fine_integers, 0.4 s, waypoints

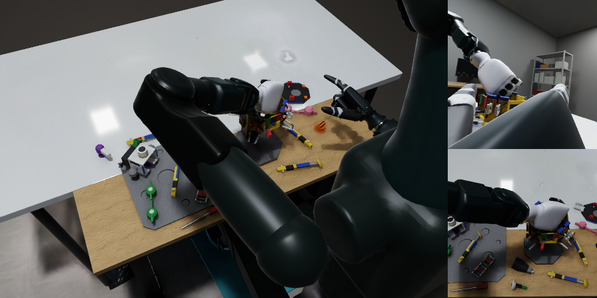R 406 -191 226, 56 75 36, 77 -63 12, 96, tips -20 14 210, -14 127 207, -28 67 143, -46 80 131, -69 89 130. L 494 -52 156, 56 -22 -80, -36 -93 1, 9, tips 9 79 216, 3 110 212, 16 73 153, 34 84 140, 58 94 142. Camera -140 383 901, 56 -28 -78, -45 -89 0
40570,-19118,22607,-12827,-7564,-19962,9600,-2045,1365,21014,-1434,12736,20742,-2790,6670,14303,-4575,8011,13095,-6914,8941,12966,49356,-5216,15626,28231,-5169,9338,940,939,7917,21635,263,11047,21249,1566,7328,15261,3416,8401,14027,5819,9432,14222

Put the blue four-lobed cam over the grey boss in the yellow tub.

40559,-19139,22606,-12827,-7567,-19966,9600,-2043,1365,21015,-1434,12736,20742,-2790,6670,14303,-4575,8011,13095,-6914,8941,12966,49120,-5296,16638,28231,-5169,9338,2358,862,7580,21714,228,11257,21299,1565,7328,15260,3416,8401,14027,5819,9432,14222
